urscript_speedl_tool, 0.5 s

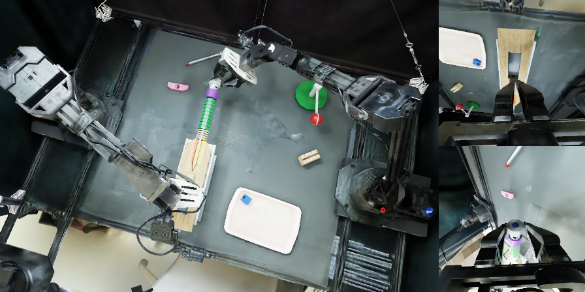R -12 822 430, -73 68 -3, 67 72 -17, 35. L -100 772 76, 8 100 5, -99 7 15, 0. Camera 936, 0 97 25, 100 0 0

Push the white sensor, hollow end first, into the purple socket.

speedl(in_tool([0.000, 0.000, 0.000, 0.00, 0.00, 0.00]), a=5) # right
rq_move(255) # right
speedl(in_tool([0.008, 0.000, 0.006, -0.01, -0.03, 0.02]), a=5) # left
rq_move(255) # left
